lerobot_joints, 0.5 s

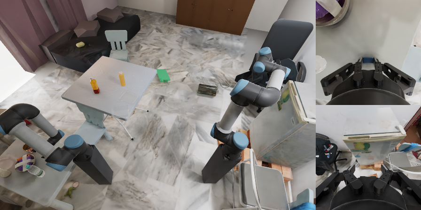R joints -217 -81 88 -109 -123 70, 474 -955 1107, -20 -54 -82, -94 34 0, 85. L joints -120 -32 128 -187 -90 -19, 89 1027 504, -1 0 -100, 98 -19 -1, 35. Camera -540 0 2066, 62 -1 -79, -1 -100 0
{"right_j1.pos": -216.9, "right_j2.pos": -81.2, "right_j3.pos": 88.3, "right_j4.pos": -108.5, "right_j5.pos": -123.4, "right_j6.pos": 70.0, "right_grip.pos": 100, "left_j1.pos": -120.0, "left_j2.pos": -31.6, "left_j3.pos": 128.5, "left_j4.pos": -186.8, "left_j5.pos": -89.8, "left_j6.pos": -19.1, "left_grip.pos": 41}

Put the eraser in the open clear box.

{"right_j1.pos": -216.9, "right_j2.pos": -81.2, "right_j3.pos": 88.3, "right_j4.pos": -108.5, "right_j5.pos": -123.4, "right_j6.pos": 70.0, "right_grip.pos": 100, "left_j1.pos": -122.7, "left_j2.pos": -55.8, "left_j3.pos": 137.4, "left_j4.pos": -171.6, "left_j5.pos": -89.9, "left_j6.pos": -21.7, "left_grip.pos": 0}
